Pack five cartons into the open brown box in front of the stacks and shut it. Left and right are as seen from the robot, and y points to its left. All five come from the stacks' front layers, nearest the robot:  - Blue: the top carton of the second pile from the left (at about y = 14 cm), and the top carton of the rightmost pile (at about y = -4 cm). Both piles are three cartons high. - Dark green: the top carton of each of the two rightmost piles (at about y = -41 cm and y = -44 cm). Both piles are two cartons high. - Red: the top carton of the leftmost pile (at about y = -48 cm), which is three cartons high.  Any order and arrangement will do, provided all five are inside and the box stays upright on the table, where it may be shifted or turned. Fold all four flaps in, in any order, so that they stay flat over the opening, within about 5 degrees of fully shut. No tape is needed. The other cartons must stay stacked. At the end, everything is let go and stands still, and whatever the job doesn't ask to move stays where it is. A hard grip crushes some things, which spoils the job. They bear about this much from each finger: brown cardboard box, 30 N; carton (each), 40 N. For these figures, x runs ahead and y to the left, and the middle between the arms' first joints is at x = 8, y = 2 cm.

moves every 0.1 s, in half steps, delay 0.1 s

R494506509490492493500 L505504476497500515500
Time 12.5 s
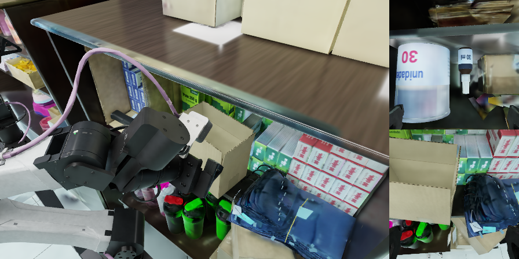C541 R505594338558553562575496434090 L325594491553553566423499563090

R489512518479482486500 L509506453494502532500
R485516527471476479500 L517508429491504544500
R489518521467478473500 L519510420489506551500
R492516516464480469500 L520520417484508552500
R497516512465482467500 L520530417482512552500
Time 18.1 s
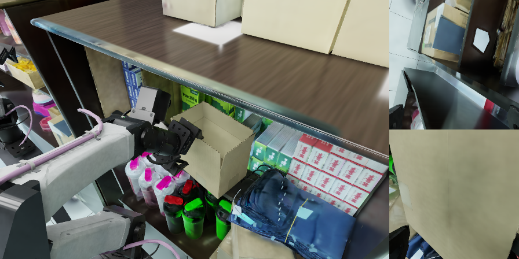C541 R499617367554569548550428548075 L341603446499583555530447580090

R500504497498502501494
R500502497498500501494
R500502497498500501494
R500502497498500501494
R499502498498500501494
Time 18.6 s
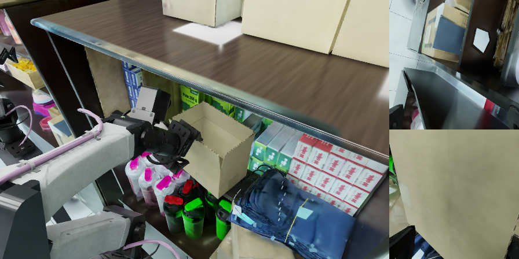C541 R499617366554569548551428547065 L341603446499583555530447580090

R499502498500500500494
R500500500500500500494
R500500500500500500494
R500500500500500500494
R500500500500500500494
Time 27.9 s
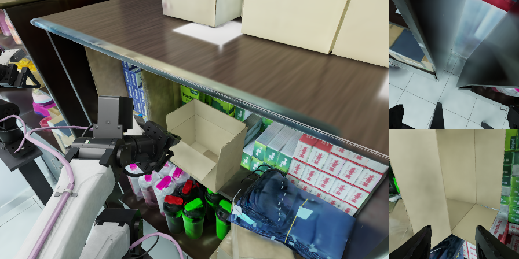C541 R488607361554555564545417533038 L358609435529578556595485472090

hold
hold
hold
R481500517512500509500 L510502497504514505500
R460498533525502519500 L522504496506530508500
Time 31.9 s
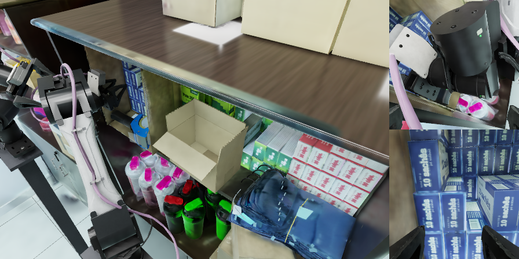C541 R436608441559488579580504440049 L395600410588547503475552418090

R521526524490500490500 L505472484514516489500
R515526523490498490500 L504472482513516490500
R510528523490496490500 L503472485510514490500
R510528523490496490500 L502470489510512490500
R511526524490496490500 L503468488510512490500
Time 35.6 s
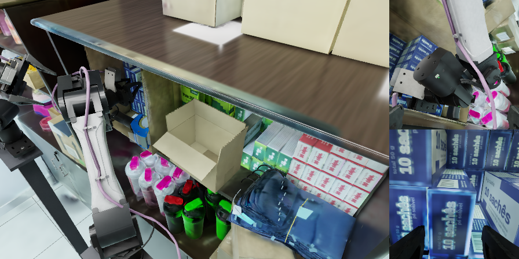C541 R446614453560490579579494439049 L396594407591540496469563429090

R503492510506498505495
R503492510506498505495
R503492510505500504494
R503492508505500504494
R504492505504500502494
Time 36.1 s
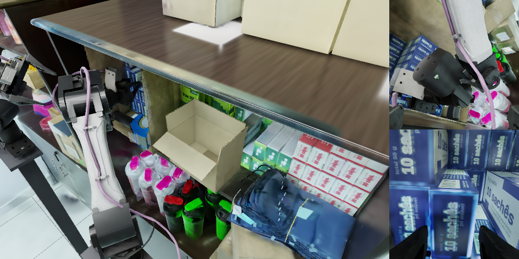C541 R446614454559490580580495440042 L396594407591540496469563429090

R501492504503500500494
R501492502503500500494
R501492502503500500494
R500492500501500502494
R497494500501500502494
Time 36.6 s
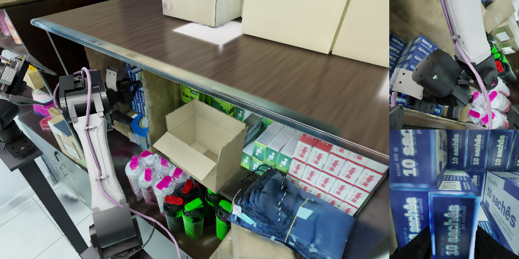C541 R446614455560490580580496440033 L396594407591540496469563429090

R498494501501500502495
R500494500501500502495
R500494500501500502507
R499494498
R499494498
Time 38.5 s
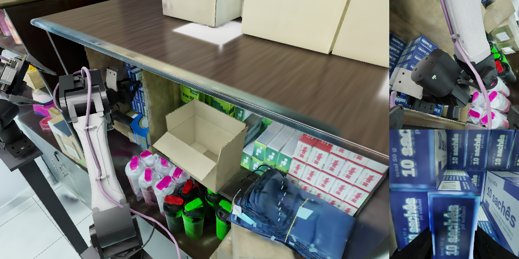C541 R446613454559490580580496440032 L396594407591540496469563428090

R521502479
R515500483
R503486485
R498472481
R486468465
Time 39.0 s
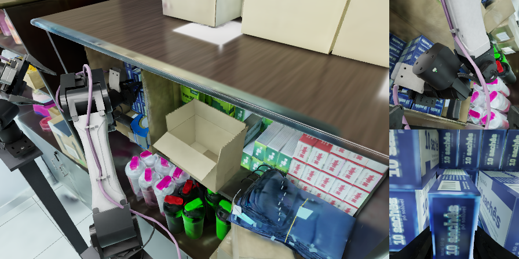C541 R449613453560491580580496440032 L396594407591540496469563428090

R472470453
R466484443
R456494438
R456496436 L497480492510508493500
R462492433 L492460486522516486500
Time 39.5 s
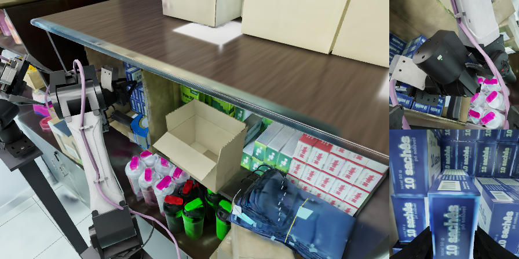C541 R444609446559491580580496441032 L396594407591540496469563428090

R466486433504504499500 L487442480531524479500
R469484433506506501500 L483432478538528474500
R469486433506506501500 L481432479539526472500
R468488431506504501500 L480434477542528473500
R468490429 L479436476544528472500
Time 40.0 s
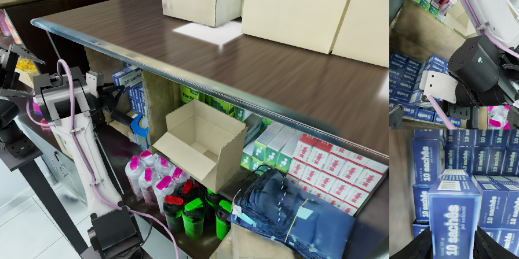C541 R436608436559490580581496441032 L394584404595531490469577444090

R468490429 L478436481544524469500
R481482419503488500500 L477436483544524469500
R492478408501474502500 L475434481546524468500
R504472404503460500500 L475432484546520465500
R501466412506452505500 L475432481545522463500
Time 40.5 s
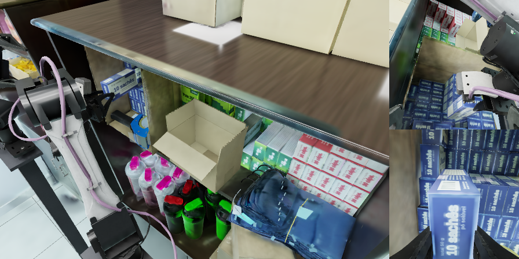C541 R432606421553491584584493446032 L391573401596520483475592470090

R494472419506446505500 L474430479544522462500
R489480423504442505500 L474426482542520460500
R490484424502440503500 L495416476533518455500
R493486428501438502500 L513410470522516450500
R494492436501444502500 L546432468514516459500
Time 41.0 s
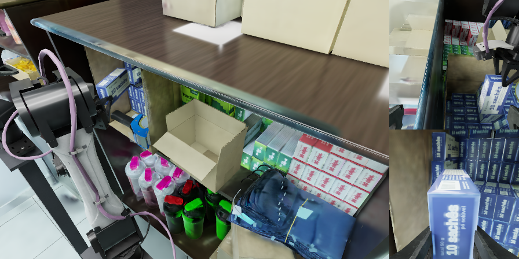C541 R435598404525491596597497474032 L388562398597506476492600494090

R496496445500450500500 L573462464507514470500
R496502452499454498500 L589490465507512480500
R496506452498454497500 L582506465505518484500
R498506451498456497500 L572508473504516482500
R497506450498456497500 L567514482503514480500
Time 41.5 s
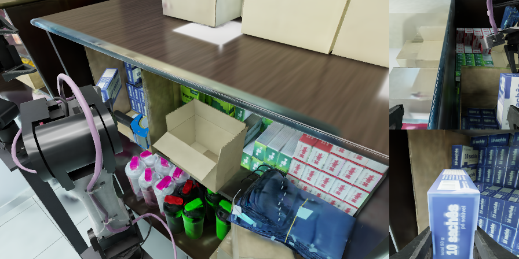C541 R439594393499489599600499501032 L403561393596499471501600499090

R496510448496454495500 L560526490502514483500
R496514448494454495500 L553536497505512486500
R493520448491454494500 L548540504505510486500
R486528455490458493500 L536544505504510489500
R481538465487462493500 L529552508503510490500
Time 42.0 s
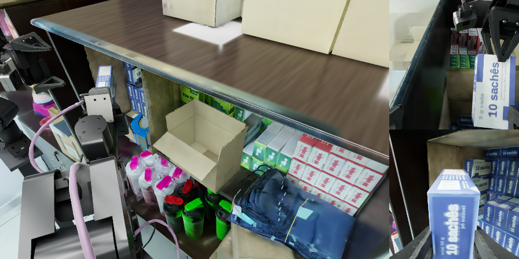C541 R444588384479484596598500521032 L417572395595500469500600499090

R479546473485466494500 L520550513504508492500
R481544482486474495500 L511530504504508489500
R485532481490478497500 L504522502504508489500
R487524483493482498500 L498518501504508489500
R492518483496486498500 L496526505502506493500
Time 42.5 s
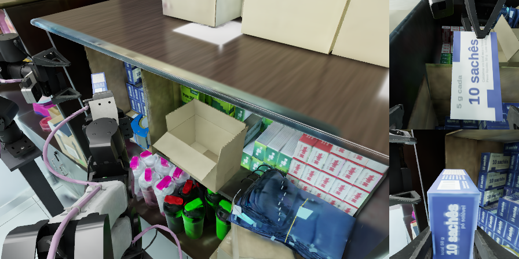C541 R443590380464489593593499536032 L422583399595501468499600499090

R492518486496488498500 L495528504502506496500
R494522489496490498500 L496522501502506496500
R496520491496492498500 L496518498502506496500
R497518492497492500500 L496518498503506498500
R497516492497494500500 L496520498
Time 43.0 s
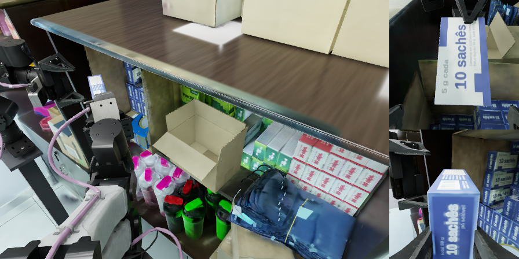C541 R443590378459490591591500541032 L423587401595501468499600499090

R497514492497494500500 L494520499
R497514492 L494522499
R499512496 L495514496
R499514498 L494508495
R499514498 L492504493
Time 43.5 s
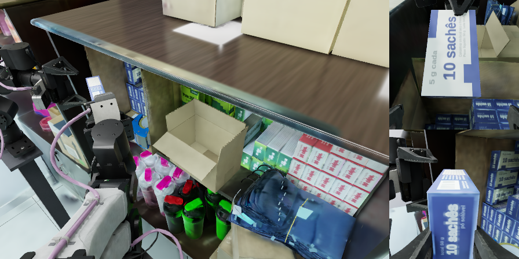C541 R443591377457490590590500543032 L423590402594502467498600499090

R499512498 L492504493
R500512500 L494506495
R500508500 L494508495
L495506496
R500494500 L495502496
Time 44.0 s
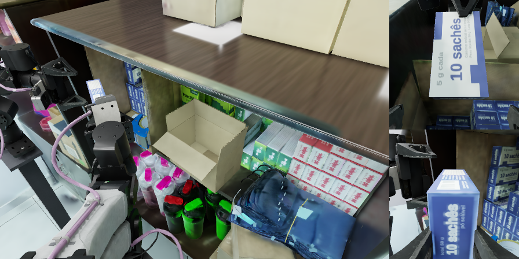C541 R442592377456491590590501544032 L423591402594501466499600499090

R500494500
hold
hold
hold
hold
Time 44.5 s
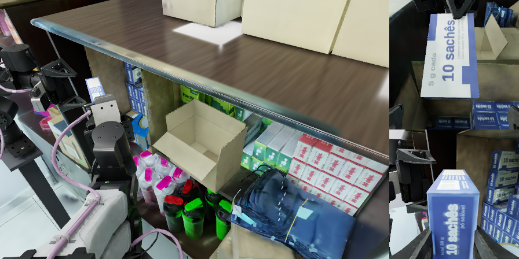C541 R442591376456489589590500544032 L422591401594501465499600500090

hold
L511494502500494500500
L522488503500492500500
L533480500499492498500
L539470498499492496500
L540466497501494492500
L538462497501494492500
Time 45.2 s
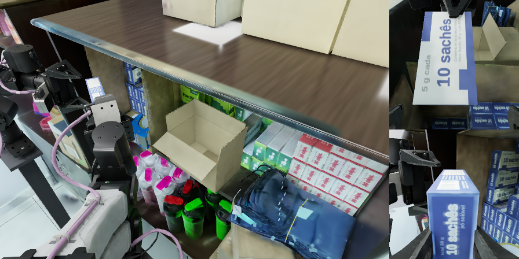C541 R442591377456489589590500544032 L426592400594503466496600500090

L536468498501494492500
L532470496501494492500
L528470497500496490500
L523474497501496492500
L522476496501498494500
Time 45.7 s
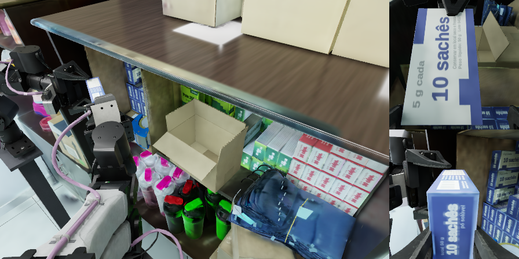C541 R442591377456489589590500544032 L431593399594504467495600500090

L522478493
L522480493
L519480495499498496495
L513476497501498494495
L512474499501498494494
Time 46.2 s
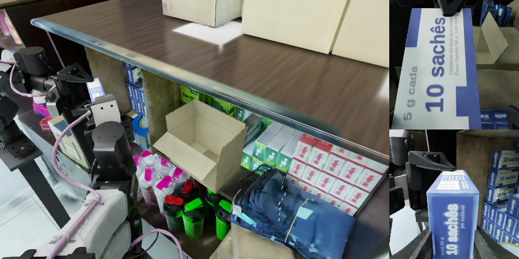C541 R442591377456490589590500544032 L433593398594505467495600500087

L510476500501498494494
L509478498501498494494
L509480498501498494494
L507484500499498496494
L506490501500498497494
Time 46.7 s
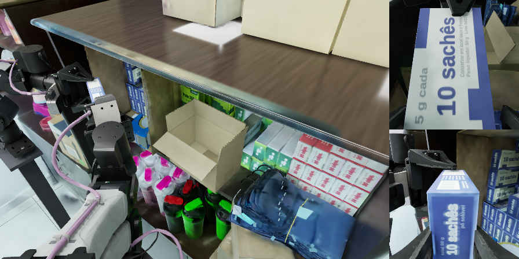C541 R442591377456490589590500544032 L434591398594503467497600500077

L503496500500500500494
L502498499500500500494
L500500500500500500494
L500502500500500500494
L499502498500500500494
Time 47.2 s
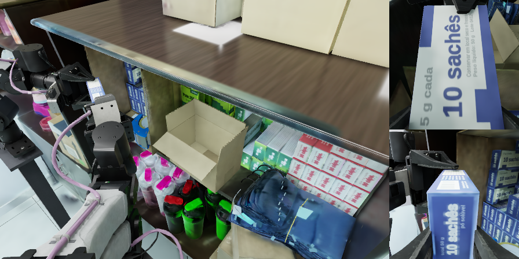C541 R443591377457490589590500544032 L435590398595503468497600500067

L499500498500500500494
L499500498500500500494
L499500498500500500495
L499500498500502500495
L499500498500502500507
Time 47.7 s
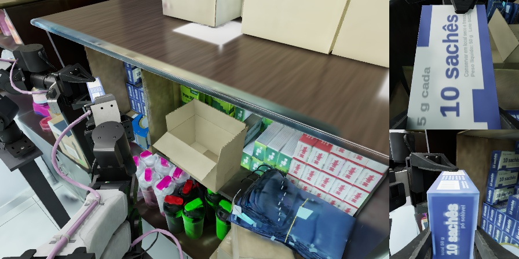C541 R443591377457489589590500544033 L435590398595503468497600500063

hold
hold
hold
R500502500500498500518
R500502500500500500518
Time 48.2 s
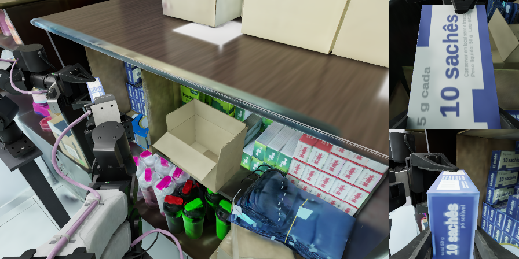C541 R443591377457489589590500544036 L435590398595503468497600500062

R500502500500498500512
hold
hold
hold
R508498484488508504506
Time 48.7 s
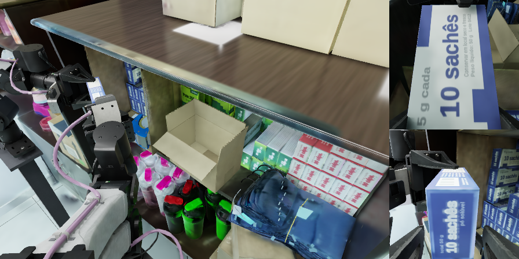C541 R443592377456490589590500544050 L435590398595503468497600500062

R516500468474516509506
R516500465467522520509
R515506476459526529506
R515540496447530536508
R521546501448536540505
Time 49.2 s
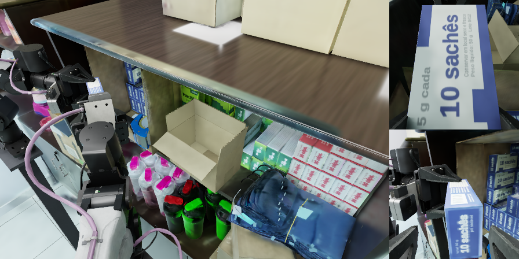C541 R442587371461492592591510540062 L435590398595503468497600500062

R526526501460540543507
R528504501470544546505
R528492501476546548507
R530488503479548549505
R530486503483548551506
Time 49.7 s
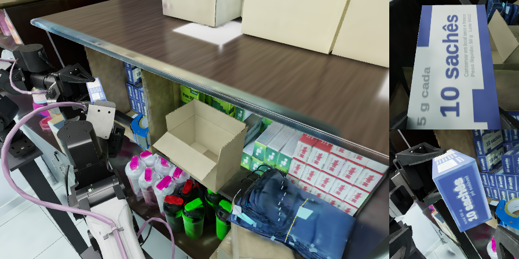C541 R440593370473508596589539522072 L435590398595503468497600500062

R531482501487548553500
R528478501491548554506
R526476501495546556500
R523474500501544557505
R522472499505544559500
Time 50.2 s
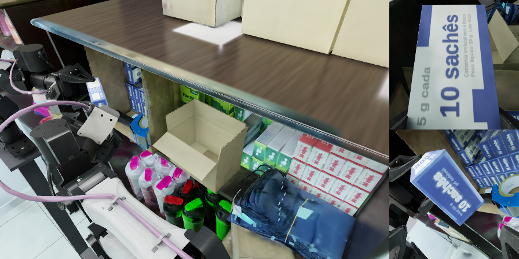C541 R440595369491514599578562498081 L435590398595503468497600500062

R519468498510542560500
R516464498513542560500
R515464496516542561500
R513464497518540559500
R513466497519540561506
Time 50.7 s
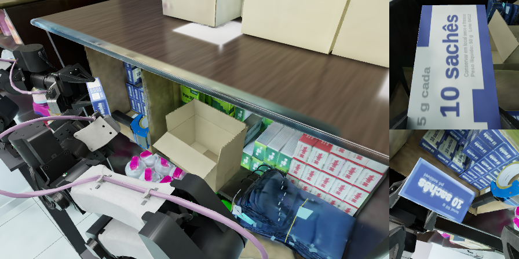C541 R440595369507512599555582486083 L435590398595503468497600500062

R513468497520538560506
R510468500522536561505
R510472503522536559500
R513472513526532558500
R513474520531528554500
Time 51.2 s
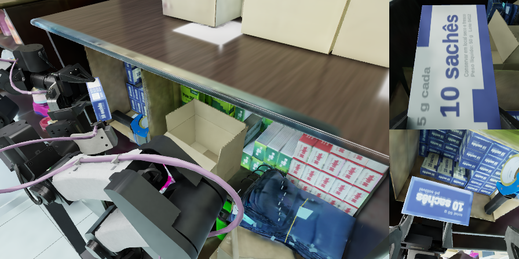C541 R440594370522508597525596487089 L435590398595503468497600500062

R515476526527520542500
R519482525520514530500
R516478521513508517500
R511484517507504510500
R505494516
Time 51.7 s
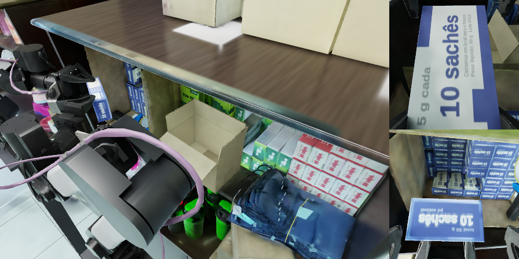C541 R442592374532501595503600498089 L435590398595503468497600500062

R503500518
R502502519500500497500
R499500516
R497500510499498496495
R496498505499498496495
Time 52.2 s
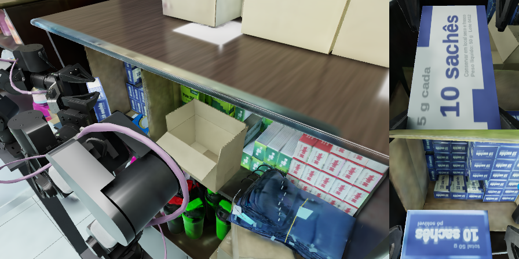C541 R444592377533500594500600499089 L435590398595503468497600500062

R497500502498498494494
R498502501496498495494
R498504501495500494494
R501504502495500494494
R501502502496500495494
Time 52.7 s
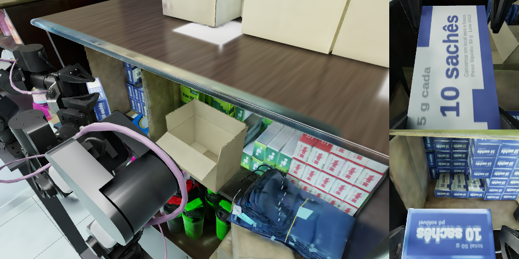C541 R443592378532500595500600500078 L435590398595503468497600500062

R500500500498500497494
R500498500499500498494
R500496500500500500494
R498496501500500500494
R498496501500500500494 L498496501
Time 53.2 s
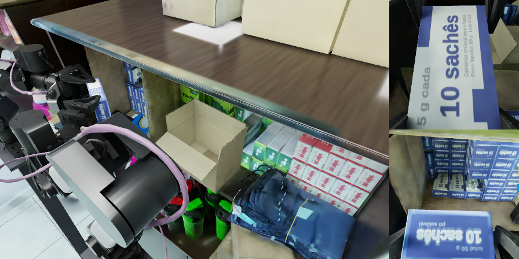C541 R443592378532501595502600498068 L435591398594504467496600500062

R498498501500500500494 L500496503
R500500500500500500494 L500496500
R500500500500500500494 L500496500
R500500500500500500495 L500494500
R500500500500500500495 L500496500
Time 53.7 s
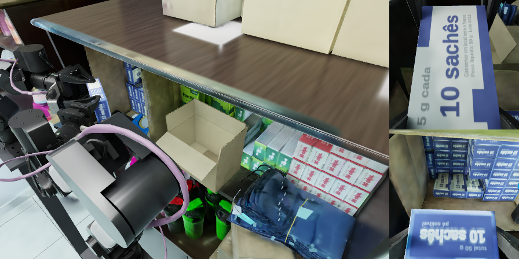C541 R443592378532501595502600499063 L435591398594504467496600500062

R500500500500500500507 L500496500
L500496500
L500496500
L500496500
L500496500
L500496500
L500496500
L500496500
L500496500
L500496500
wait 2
L500496500
L500496500499500498528
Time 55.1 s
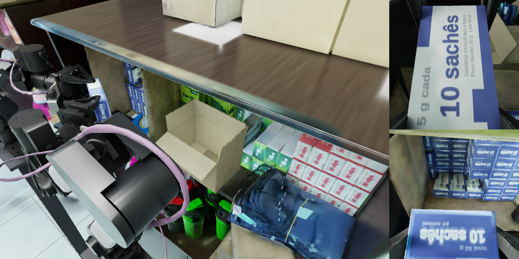C541 R443592378532501595502600499063 L435591398594504467496600500062

L500496500499498498528
L500504500500500503516
L501518502499498508500
L500516503499498508500
L501516502499498508500
L500516503499500508500
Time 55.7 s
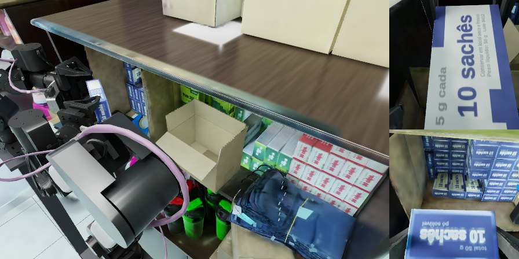C541 R443592378532501595503600498063 L435588398595500467500600500089

L501516502500500507500
L474514509499500506500
L451512518
R516498485491506482500 L428510525
R531500471481510462500 L420518523499502506500
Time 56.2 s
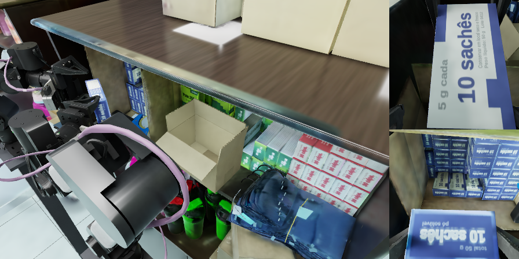C541 R443592378531501595502600498063 L430588400595500469500600500089

R550502460471516442500 L417526520500506507500
R556508455463520432500 L412540517500510510500
R557510459459520426500 L441552505497512515500
R557508462456518423500 L470552490496514518500
R562506466453518422500 L494548482495516519500
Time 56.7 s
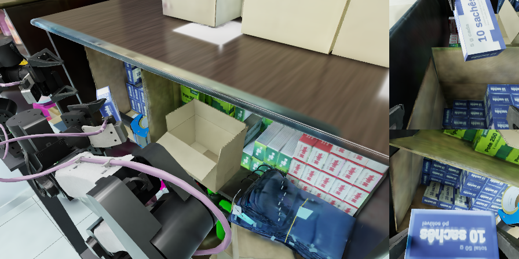C541 R451590372539505592529594483063 L414585407596494472507600503089

R564504469452516424500 L497536487495510514500
R569500472452516424500 L500528490496508511500
R573500474450516425500 L501524494497504510500
R573496477450516425500 L500520497498504507500
R568492481449514426500 L502514499
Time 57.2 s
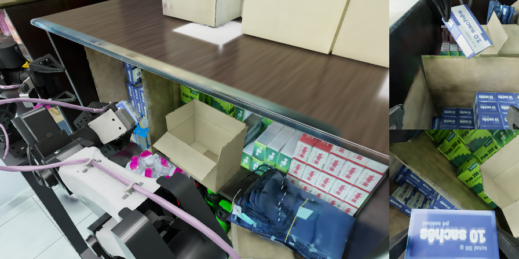C541 R462588367550510586560568458063 L414589404594500466501600500089

R565490483448512429500 L500506500
R562488486447510430500
R552488493456506443500 L500492503
R543490500464502452500 L500492503
R532494506471500462500 L500492503
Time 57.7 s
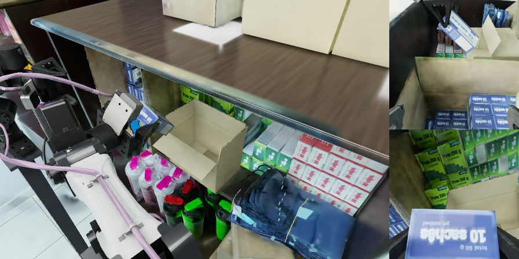C541 R475586364562511577573528437063 L414592404594502465498600499089

R527502509472500466500 L500492500
R527508522479498476500 L500494500
R531512534485498484500 L500494500
R533518543490498490500 L500496500
R526516551492494493500
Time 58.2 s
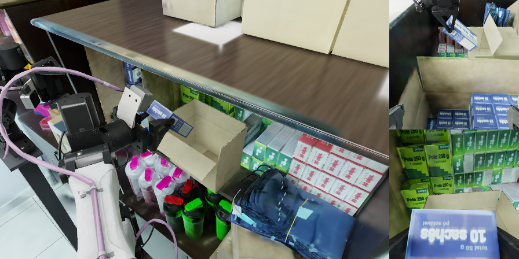C541 R484587367568512572572506431063 L414591404594501465499600500089

R523514553495492496500
R523510553499492498500
R524508552502492499500
R526506551503492498500
R515500536506492498500
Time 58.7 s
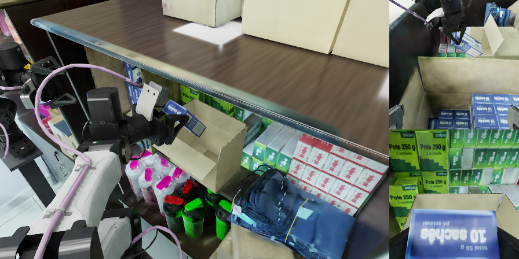C541 R491592375570517569571497429063 L414591404594500465499600500089

R503492523509492498500
R493484510513494500500
R495486506511496502500
R497490502508498501500
R498492501507498500500
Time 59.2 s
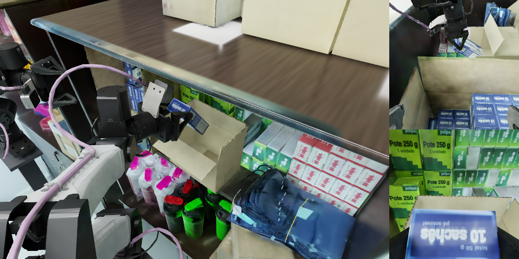C541 R493593379568517571573496431063 L414591404594500465499600500089

R498494501506500501500
R500496500
hold
hold
hold
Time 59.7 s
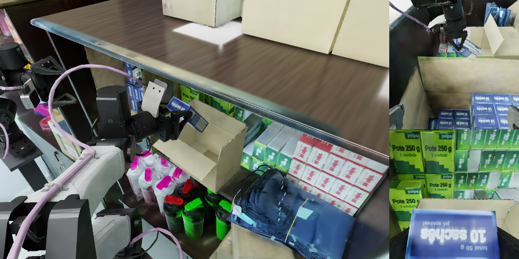C541 R493592379568515572573497432063 L414591404594500465499600500089

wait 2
R512522516489500508500
R524546532478502517500
R525548536476502518500
R522554546474498525500
R522558546472496529500
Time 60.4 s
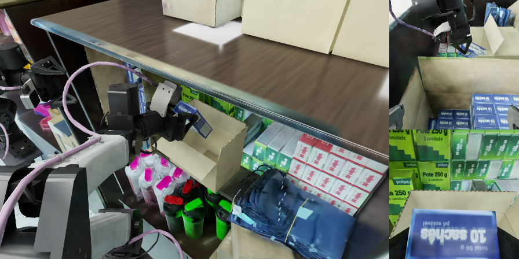C541 R497599383568527568571494430063 L414591404594500465499600500089

R520540540479498526500
R522548541475496529500
R523560540473496533500
R520548533476498528500
R517556532476496528500
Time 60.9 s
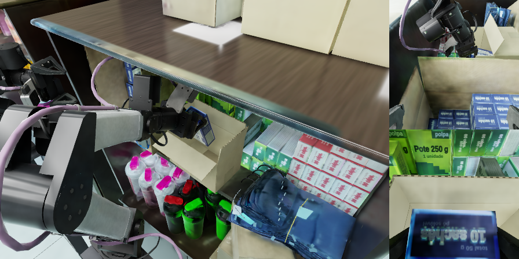C541 R503608390563548561572495430063 L414591404594500465499600500089

R515556529476496528500
R518552527478498524500
R514550522481498522500
R508544517486498518500
R509538516488498514500
